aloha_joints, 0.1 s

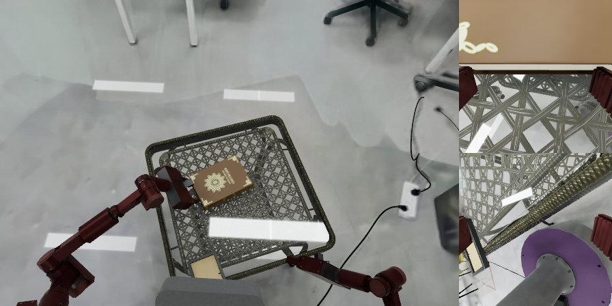R joints 98 -50 -84 -124 71 81 36, 280 -269 78, 29 56 -78, -16 -77 -61, 92. L joints 30 73 -35 -87 -48 71 8, 549 139 25, 26 -43 -87, -86 -51 0, 90. Camera 78 -20 1248, 47 1 -88, 6 -100 2
[0.529, 1.276, -0.617, -1.520, -0.830, 1.236, 0.147, 0.97, 1.708, -0.867, -1.469, -2.157, 1.231, 1.415, 0.622, 1.00]

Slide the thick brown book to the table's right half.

[0.494, 1.298, -0.613, -1.458, -0.884, 1.225, 0.226, 0.98, 1.624, -0.886, -1.453, -2.167, 1.235, 1.333, 0.587, 1.00]
